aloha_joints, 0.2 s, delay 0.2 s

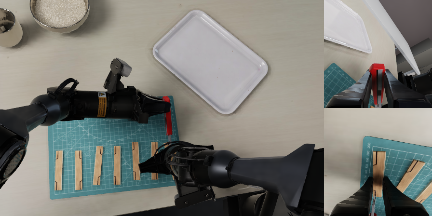R joints 65 91 -24 -24 23 -105, 152 -139 17, 23 0 -97, -9 100 -2, 14. L joints -43 123 -63 66 -64 -83, 262 -128 82, -8 -97 -23, -62 -13 77, 16. Camera -2 -1 850, 31 -15 -94, -16 -98 10
[-0.752, 2.144, -1.104, 1.158, -1.119, -1.453, 0.17, 1.136, 1.586, -0.426, -0.427, 0.404, -1.838, 0.14]

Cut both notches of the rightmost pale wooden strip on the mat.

[-0.733, 2.157, -1.137, 1.190, -1.109, -1.469, 0.00, 1.136, 1.586, -0.426, -0.427, 0.404, -1.838, 0.00]
